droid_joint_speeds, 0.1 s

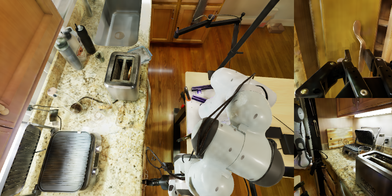R joints 59 52 5 -120 -121 118 83, 382 429 -111, 88 10 -47, -47 0 -88, 30. Camera 380 305 859, 3 -40 -91, -100 -8 0

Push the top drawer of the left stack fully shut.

[-0.01, 0.03, -0.02, 0.04, -0.03, -0.01, -0.01, 0.66]
